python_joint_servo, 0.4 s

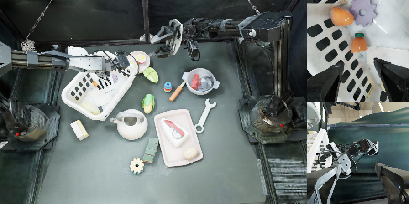R joints -52 29 8 -83 -96 -37, 204 -25 226, -63 77 15, 10 -11 99, 59. L joints 17 5 25 25 70 -26, 172 202 89, 35 24 -91, -78 -46 -42, 42. Camera -317 -25 862, 44 0 -90, -3 -100 -2
right.servo_j([-0.915, 0.512, 0.139, -1.454, -1.675, -0.648])
right.gripper.move(0.059)
left.servo_j([0.288, 0.091, 0.442, 0.445, 1.219, -0.446])
left.gripper.move(0.042)

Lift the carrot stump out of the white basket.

left.servo_j([0.287, 0.100, 0.452, 0.433, 1.220, -0.434])
left.gripper.move(0.041)
